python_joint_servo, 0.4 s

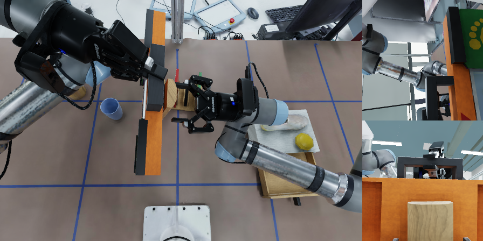R joints 33 -51 79 36 106 20, 390 7 420, 0 97 25, 99 -3 12, 87. L joints -56 -140 -92 -192 -151 47, 380 29 548, -33 -90 -30, 10 28 -95, 15. Camera 191 -3 820, 35 -2 -94, -2 -100 2
right.servo_j([0.573, -0.894, 1.371, 0.625, 1.846, 0.341])
right.gripper.move(0.087)
left.servo_j([-0.980, -2.443, -1.598, -3.345, -2.628, 0.813])
left.gripper.move(0.015)

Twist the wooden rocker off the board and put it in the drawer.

right.servo_j([0.570, -0.882, 1.366, 0.614, 1.845, 0.338])
right.gripper.move(0.088)
left.gripper.move(0.000)
